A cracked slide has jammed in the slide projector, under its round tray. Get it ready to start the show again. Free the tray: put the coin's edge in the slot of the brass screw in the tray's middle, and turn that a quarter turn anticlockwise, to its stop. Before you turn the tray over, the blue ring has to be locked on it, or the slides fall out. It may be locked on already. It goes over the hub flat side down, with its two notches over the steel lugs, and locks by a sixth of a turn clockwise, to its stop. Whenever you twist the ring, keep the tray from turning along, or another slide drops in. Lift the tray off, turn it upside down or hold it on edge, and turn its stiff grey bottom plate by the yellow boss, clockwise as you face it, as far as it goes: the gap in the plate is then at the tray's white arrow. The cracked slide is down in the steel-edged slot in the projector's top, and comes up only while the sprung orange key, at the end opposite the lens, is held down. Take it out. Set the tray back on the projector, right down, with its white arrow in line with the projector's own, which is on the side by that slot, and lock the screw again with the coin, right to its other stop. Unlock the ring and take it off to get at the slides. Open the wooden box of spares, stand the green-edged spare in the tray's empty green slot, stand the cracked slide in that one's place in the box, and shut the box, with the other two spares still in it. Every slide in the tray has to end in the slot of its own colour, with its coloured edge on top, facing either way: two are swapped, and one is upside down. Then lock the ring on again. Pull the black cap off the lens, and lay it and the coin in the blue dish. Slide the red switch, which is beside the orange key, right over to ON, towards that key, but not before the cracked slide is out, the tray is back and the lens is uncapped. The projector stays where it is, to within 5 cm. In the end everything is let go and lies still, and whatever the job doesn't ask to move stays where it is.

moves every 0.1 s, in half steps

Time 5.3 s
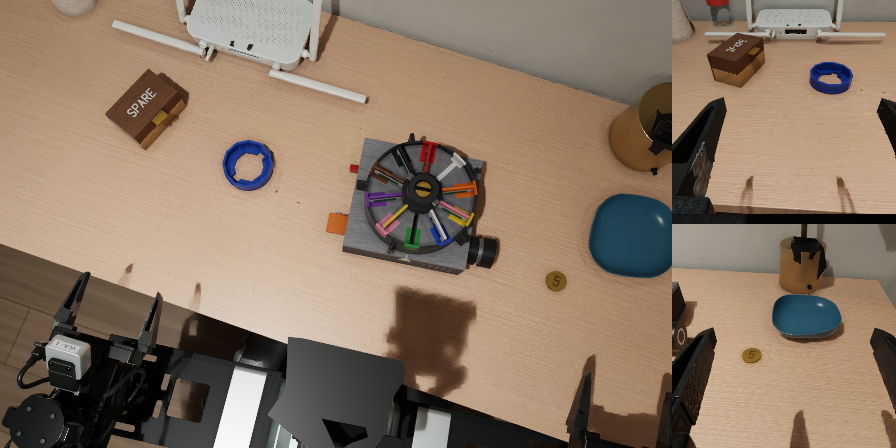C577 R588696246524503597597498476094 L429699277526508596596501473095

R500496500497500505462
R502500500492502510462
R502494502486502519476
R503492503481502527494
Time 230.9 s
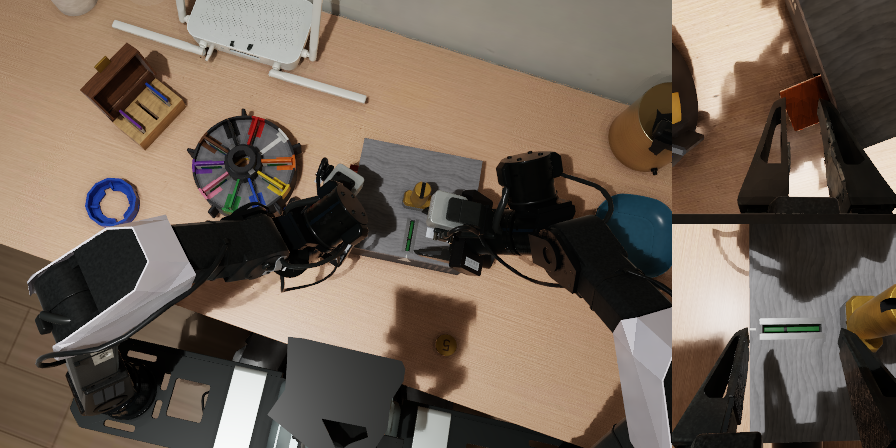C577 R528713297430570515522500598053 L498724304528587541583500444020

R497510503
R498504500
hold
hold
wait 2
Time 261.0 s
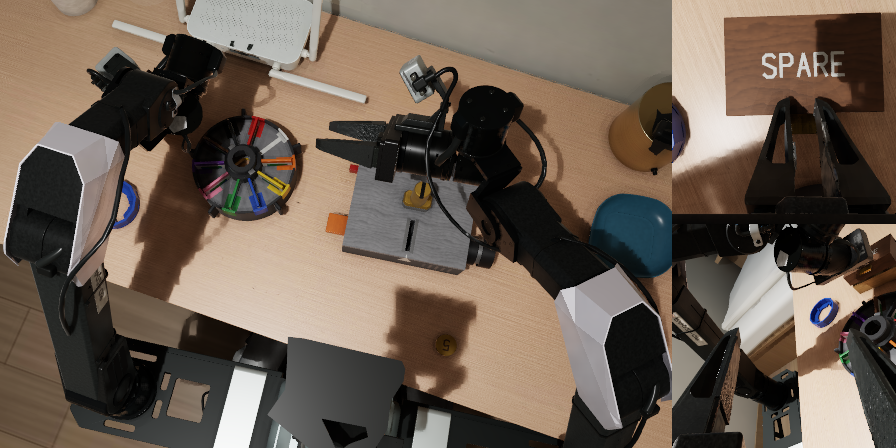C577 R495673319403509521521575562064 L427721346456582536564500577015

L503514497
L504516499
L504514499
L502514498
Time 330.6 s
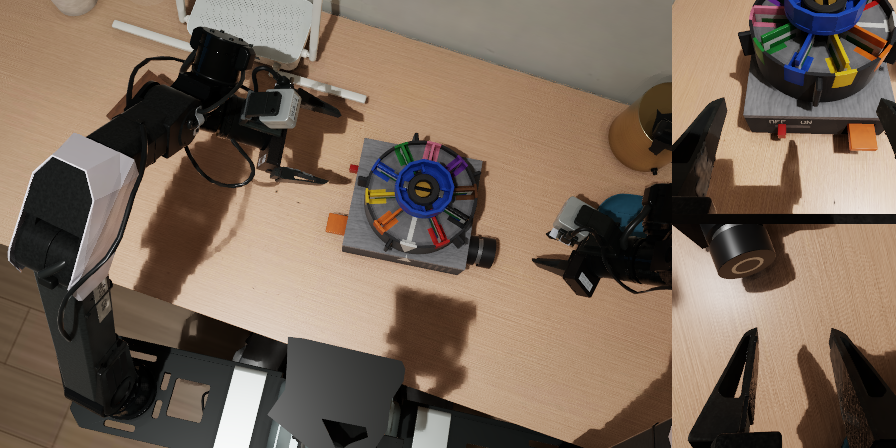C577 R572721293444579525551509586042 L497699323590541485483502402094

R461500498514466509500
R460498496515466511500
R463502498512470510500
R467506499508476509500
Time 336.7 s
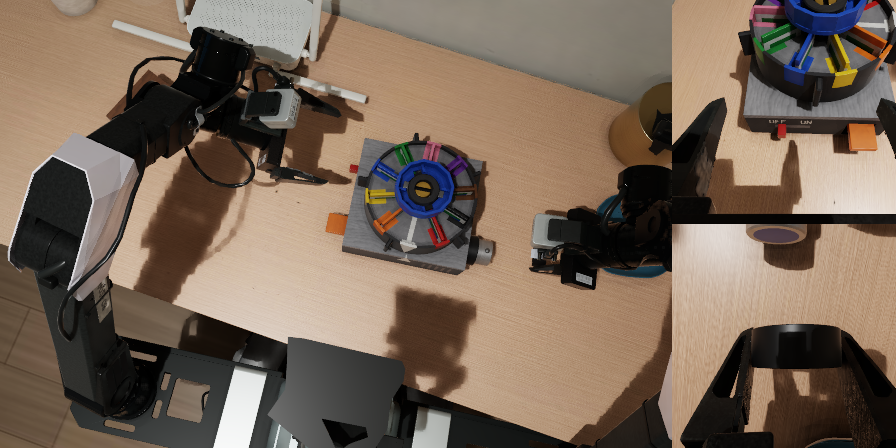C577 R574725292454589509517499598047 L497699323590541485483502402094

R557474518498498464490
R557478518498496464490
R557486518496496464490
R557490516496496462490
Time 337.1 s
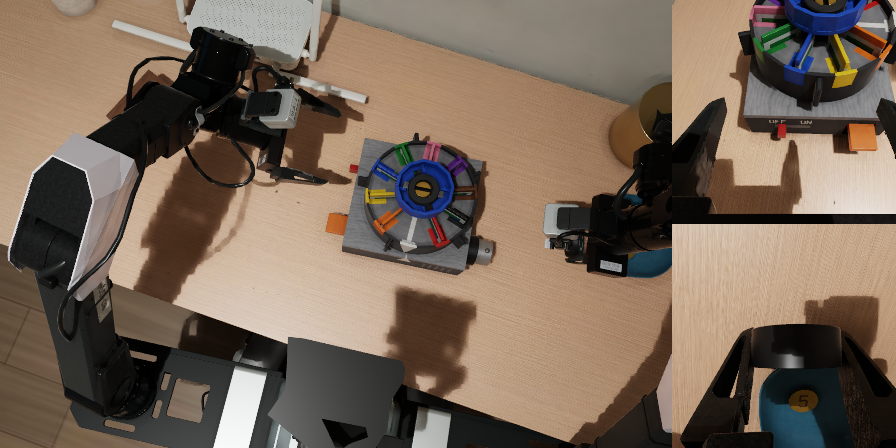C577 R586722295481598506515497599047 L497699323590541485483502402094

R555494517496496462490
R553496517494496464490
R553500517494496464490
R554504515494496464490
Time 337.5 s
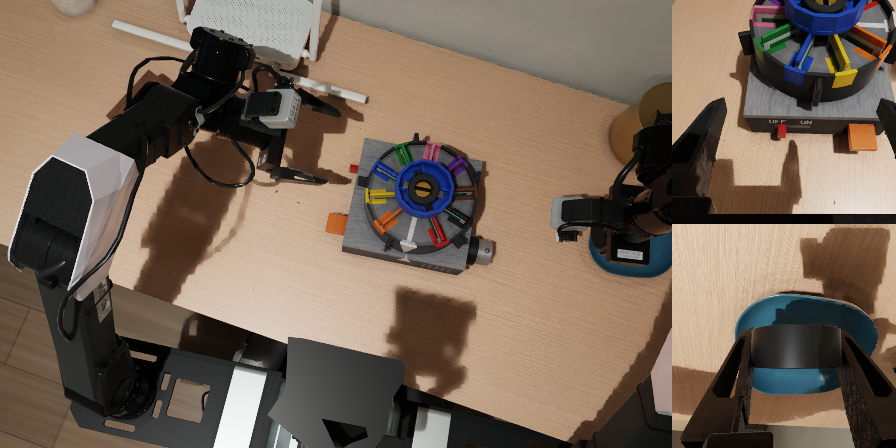C577 R598721298508600502512497599047 L497699323590541485483502402094

R552508515494496464490
R554512515494496462490
R554518515494496462490
R552520515496496464490
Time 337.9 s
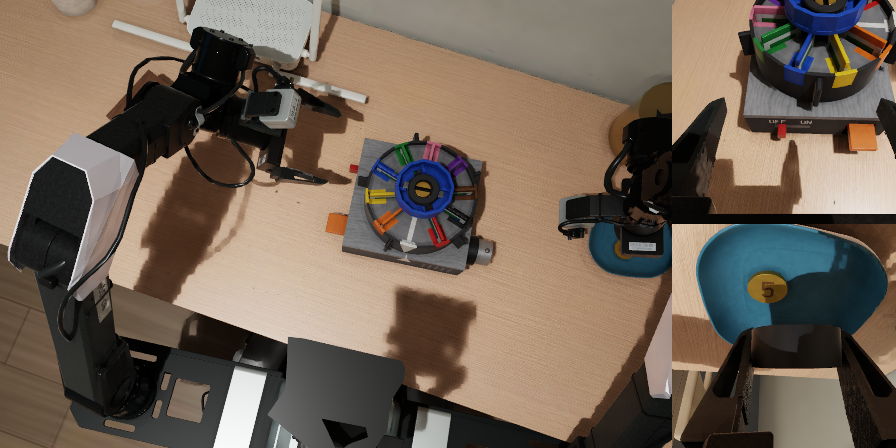C577 R610723300535594499510498600047 L497699323590541485483502402094

R544528513496496470490
R532534507495496478490
R520528506497498486490
R509526502497500495490
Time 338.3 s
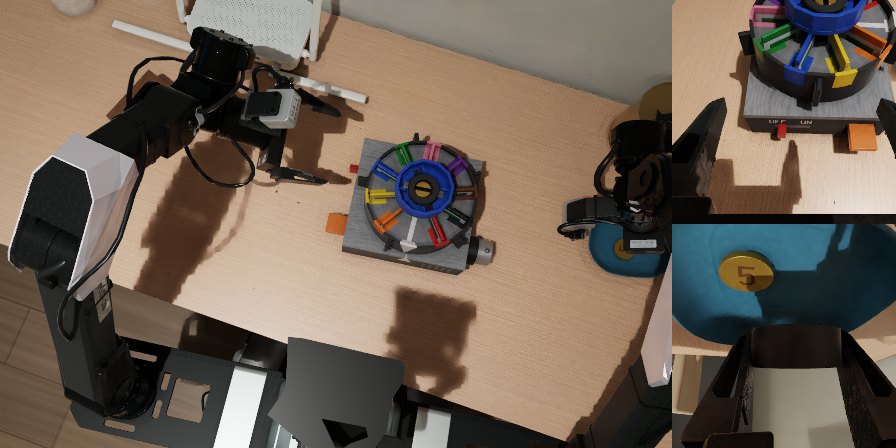C577 R616728302548588497508499600047 L497699323590541485483502402094

R504524501
R504524501500498498490
R504522499
R504516499
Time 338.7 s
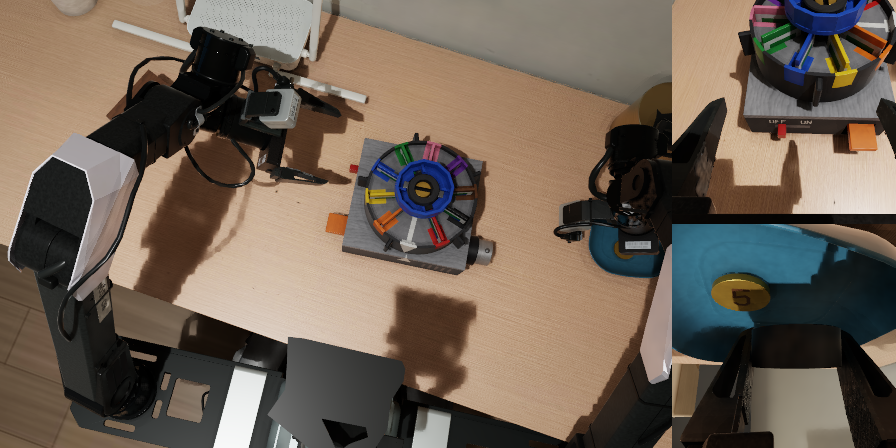C577 R616732302549587498507499600047 L497699323590541485483502402094

R502514500
R502516502
R502518500
R502514500
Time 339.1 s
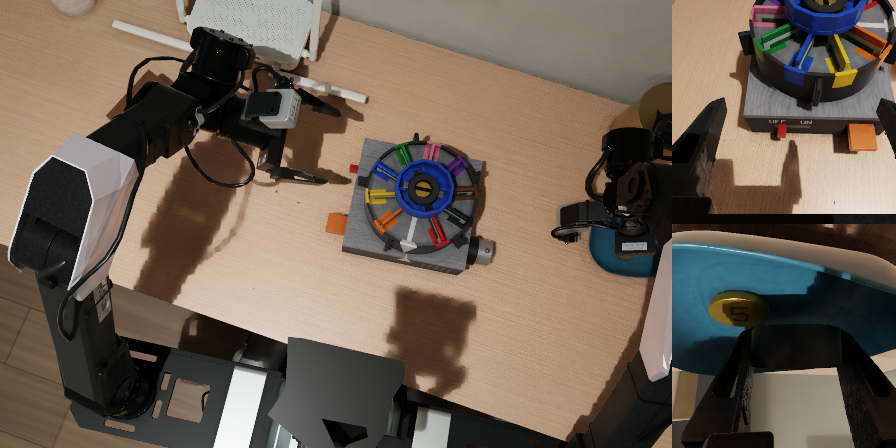C577 R616734302549587498507499600047 L497699323590541485483502402094

R502508500
R502504502
hold
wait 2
R502502500500500498514 L500514502499500504460
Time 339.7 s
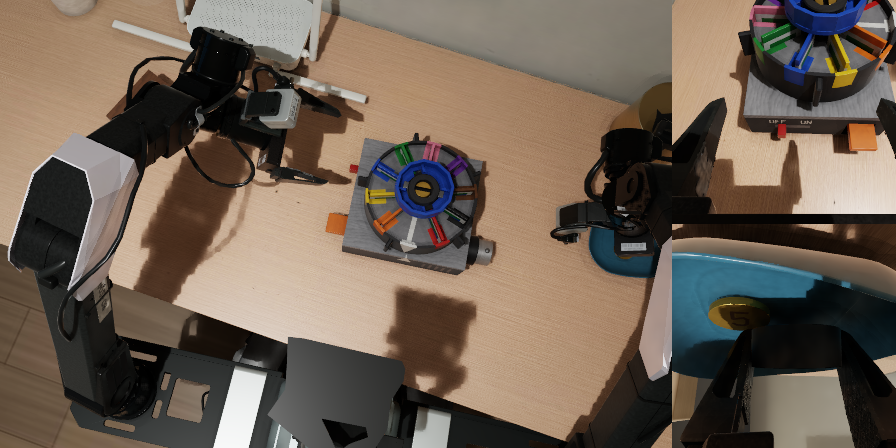C577 R616735302550587498507499600047 L497699323590541485483502402087

R500502500500500498514 L501526504500500508460
R500500500500500500512 L500554510501502516460
R500498498 L503572514503504522464
L504560509498502517477
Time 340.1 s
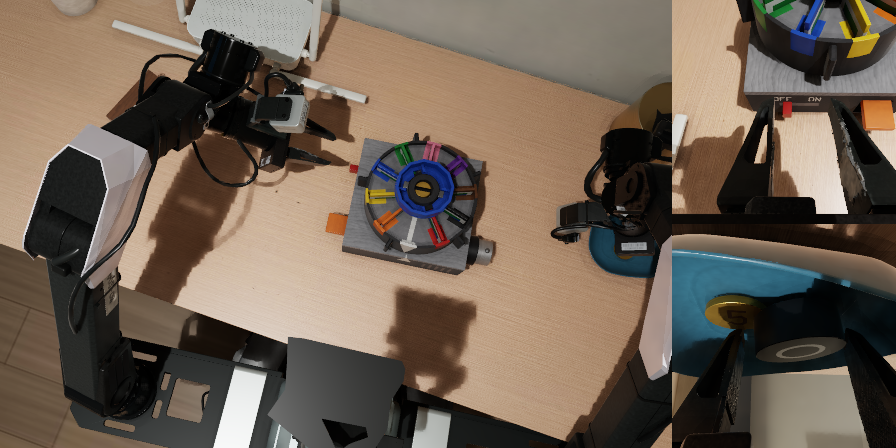C577 R617734302550586498507498600059 L497708325585550485482502402030

R498488500 L506558507497502515491
R500482500 L506558507499502516500
R500478500 L508554507501504514500
R500480502 L507546505501504512500
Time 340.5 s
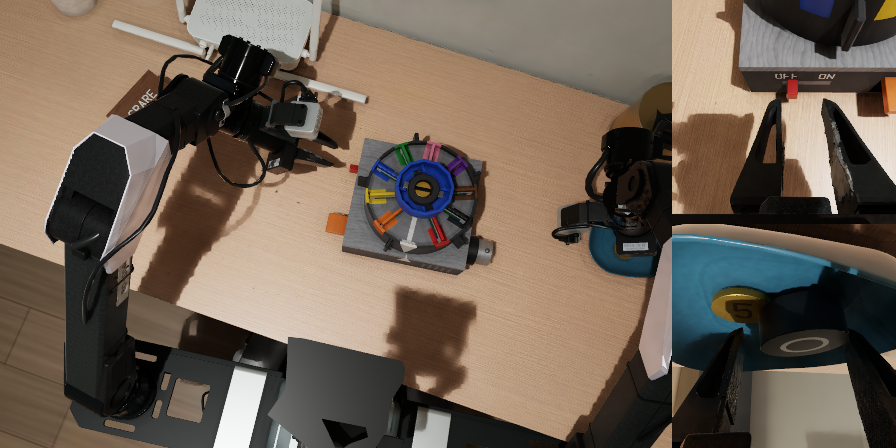C577 R617734302550587497507500600059 L498716327580558485480501402025

R500482502 L505530503498502509500
R500480502 L506524501499502506500
R498476502 L508522500
R498474502 L508522500501500504500
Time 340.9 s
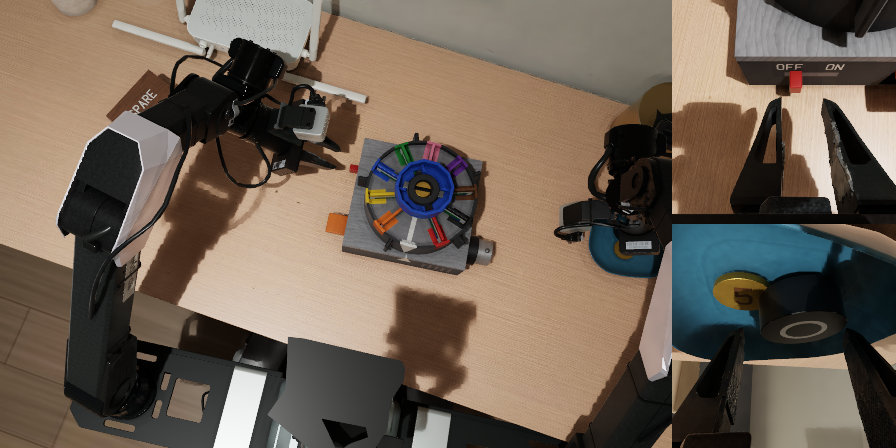C577 R617731302550587496507500600059 L499722327577561484480500402025

R500476502 L508520500
R500478500 L506518499499502504500
R500480500 L506518499
R500478502 L508518500499500504500
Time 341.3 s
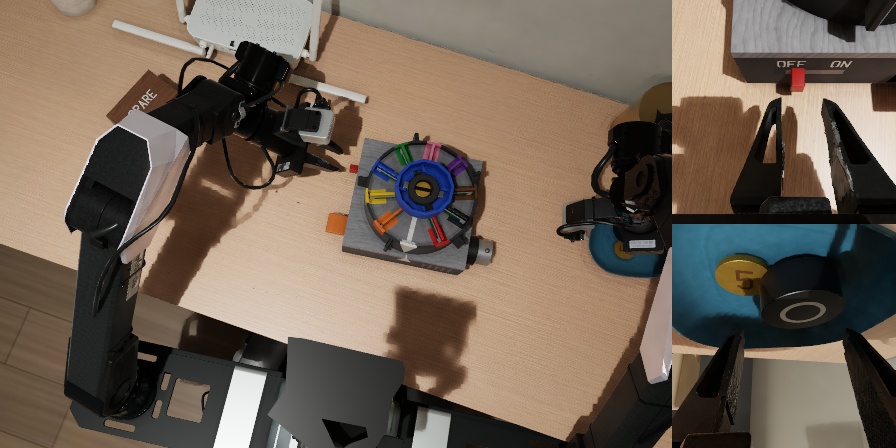C577 R617728302550587497507500600059 L500725327576563483479499402025

R500482502 L506514499
R500486502 L504508499
R500490500
R500492500
R500492500
R498492500
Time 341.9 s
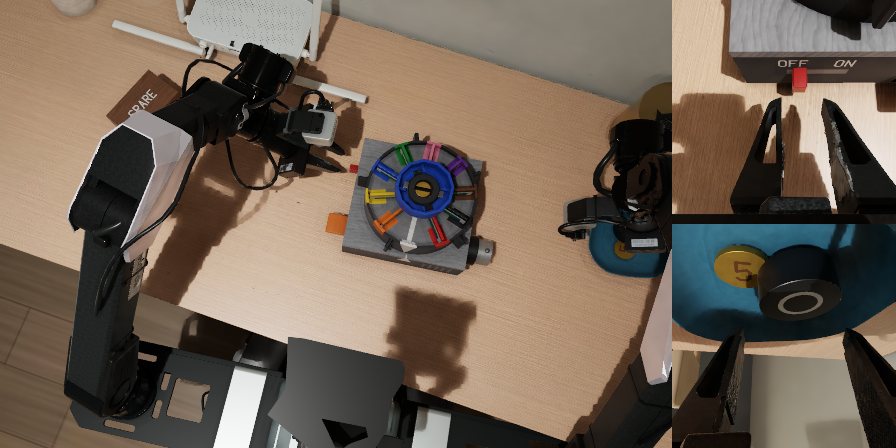C577 R617727302550587497507499600059 L500726327575564484479499402025

R498494500
hold
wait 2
L509506496
L517512494
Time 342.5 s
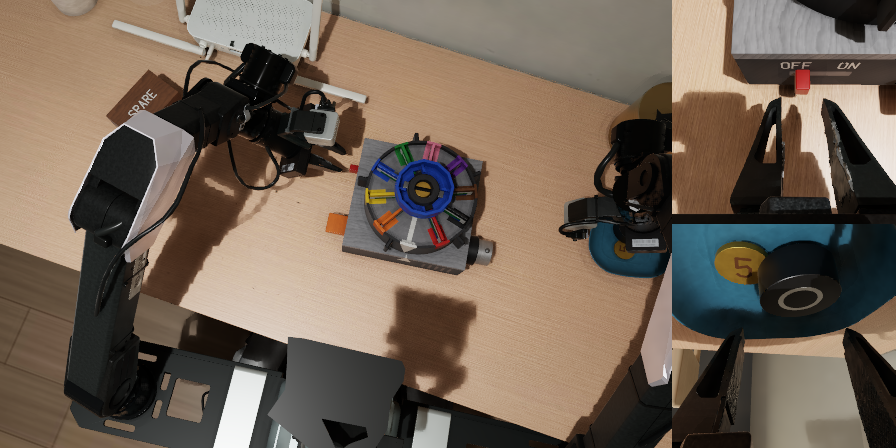C577 R617727302550587497507499600059 L501726327575564484480500402025

L524522487
L527528484
L516520472
L504512462
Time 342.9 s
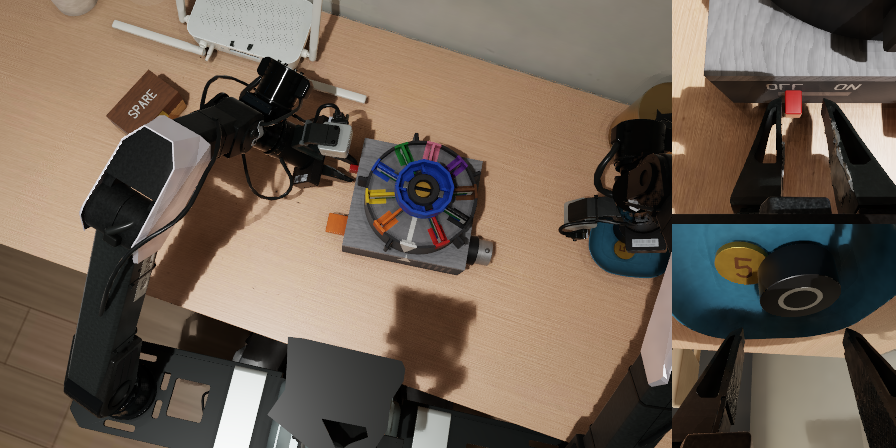C577 R617727302550587497507499600059 L505731324575564484480500402025

L493502459
L492494455
L492496463
L495496475
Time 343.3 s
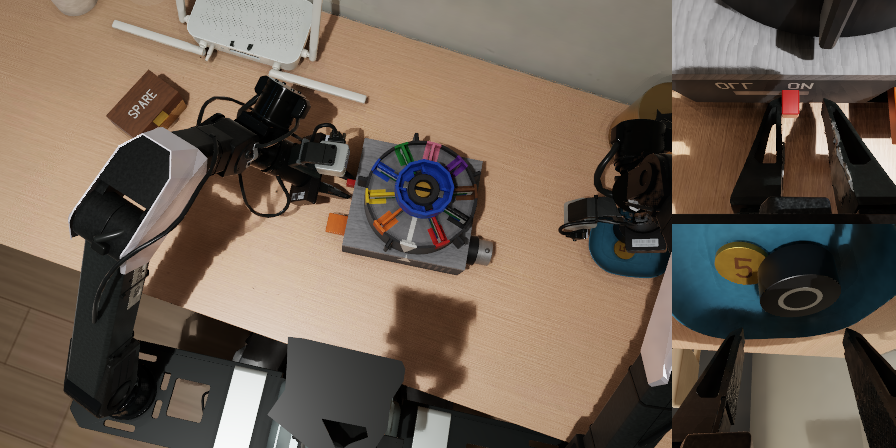C577 R617727302550587497507499600059 L504732318575564484480500402025

L497496486
L498496490
L499496494
L499496496
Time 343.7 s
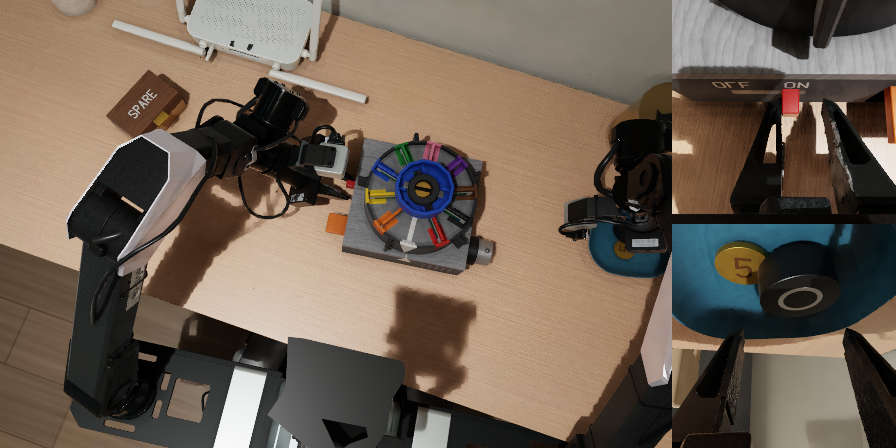C577 R617727302550587497507499600059 L504732318575564485480500402025

L483480506
L468468513
L450452517
L441444521
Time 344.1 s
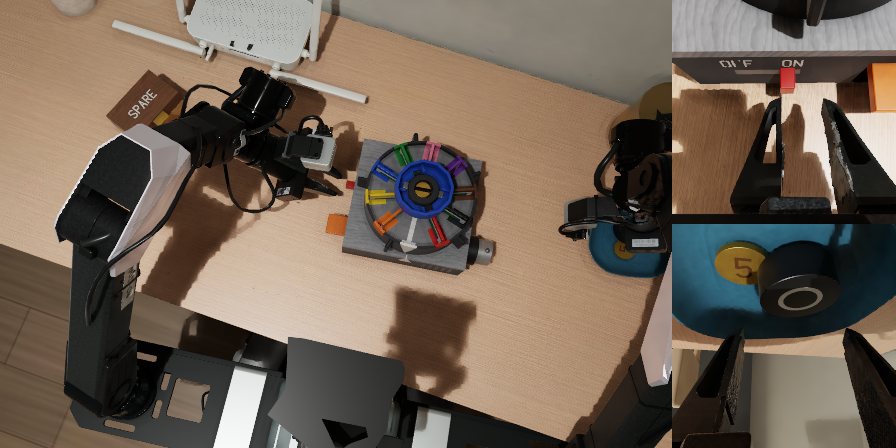C577 R617727302550587497507499600059 L498727319574565482478497402025

L461458519
L484478512
L496492501
hold
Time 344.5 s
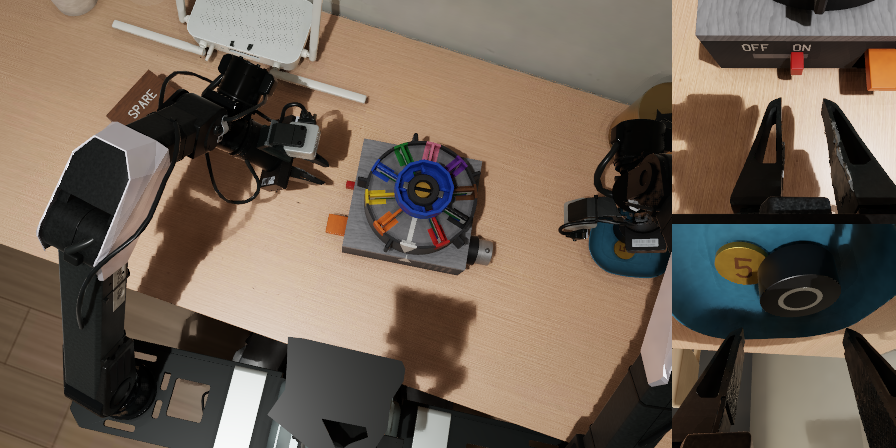C577 R617727302550587497507499600059 L494722321575564484480499402025

hold
hold
hold
hold
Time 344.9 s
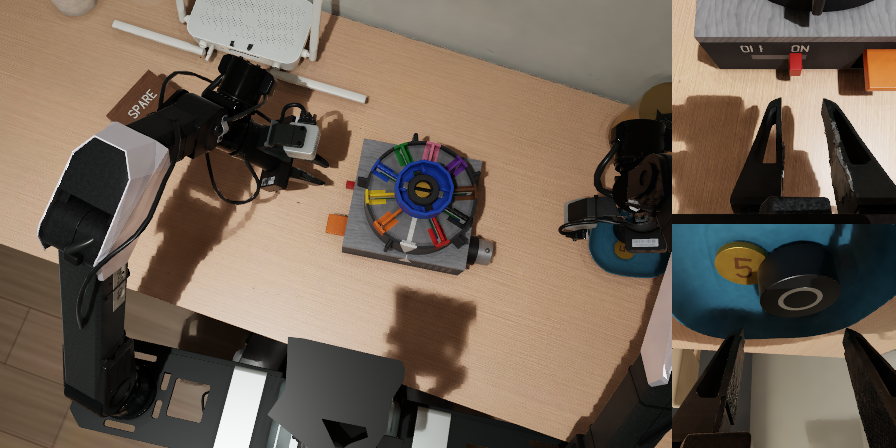C577 R617727302550587497507499600059 L494722321575564484479499402025

hold
hold
hold
hold
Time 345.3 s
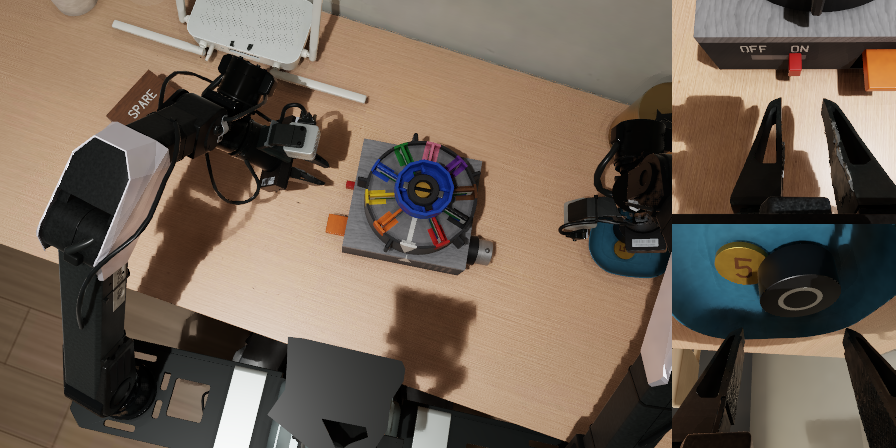C577 R617727302550587497507499600059 L494722321575564484479499402025

hold
hold
hold
hold
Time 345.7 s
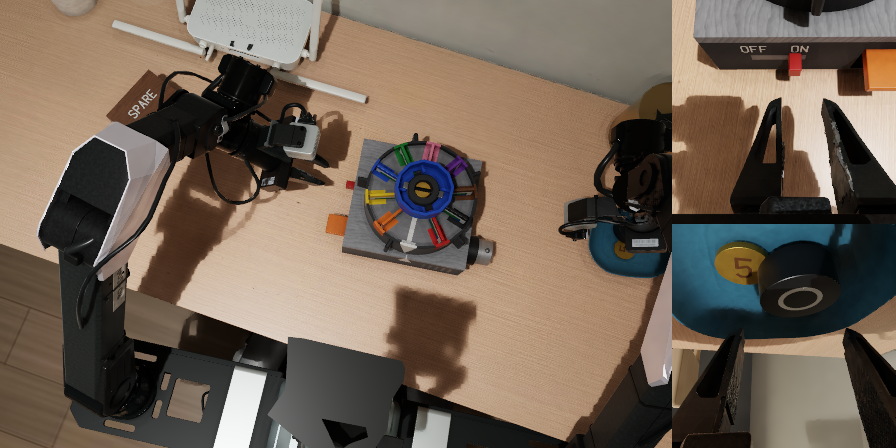C577 R617727302550587497507499600059 L494722321575564484479499402025

hold
hold
hold
hold
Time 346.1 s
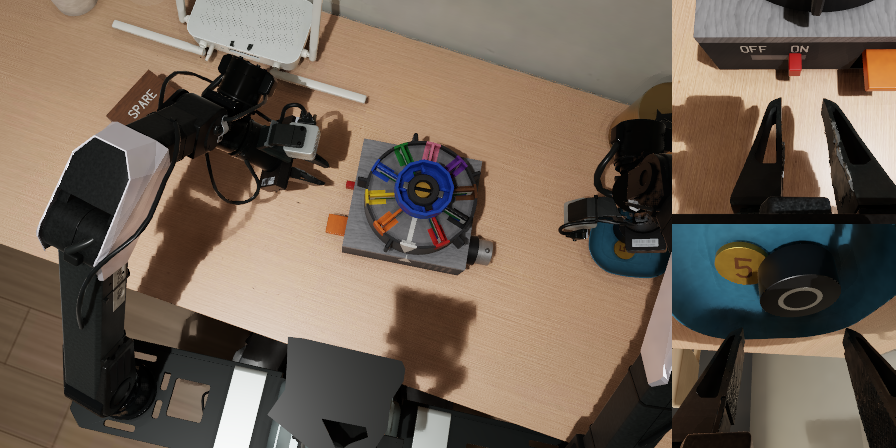C577 R617727302550587497507499600059 L494722321575564484479499402025

done
